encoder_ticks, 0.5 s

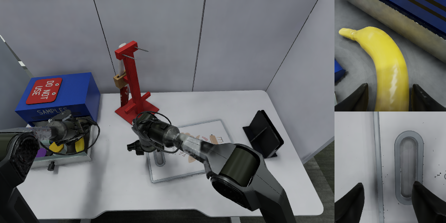R joints 54 130 -105 -8 64 44, 311 65 68, 16 3 -99, 20 -98 0, 48. L joints 2 111 -55 68 24 -103, 409 394 31, 42 40 -82, 68 -73 0, 46. Camera -11 -10 699, 63 2 -78, 1 -100 -2
2660,3522,851,1959,2781,2550,48,2069,3313,1418,2820,2321,881,46

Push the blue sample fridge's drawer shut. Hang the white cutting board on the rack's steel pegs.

2660,3522,851,1959,2781,2550,50,2075,3131,1432,2577,2379,1204,47
